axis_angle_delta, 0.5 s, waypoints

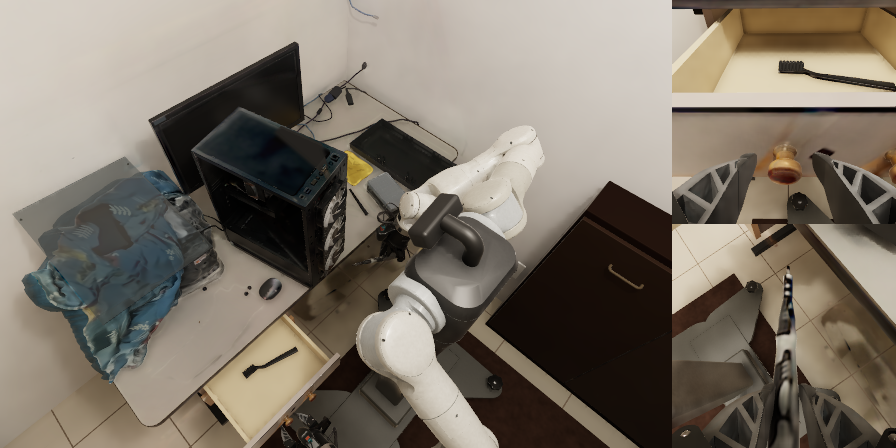R 220 -140 28, 17 35 -92, 77 -63 -10, 18. L 128 411 -61, 84 -7 -54, -8 -100 0, 42. Camera -70 463 1194, 35 -43 -83, -77 -64 1

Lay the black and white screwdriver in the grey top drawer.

right position: 1.4 19.1 -2.2; rotation: 0.65 -0.44 0.63 13.5; gripper: 0.0
left position: 0.0 0.0 0.0; rotation: -0.44 -0.69 0.58 0.1; gripper: 4.2
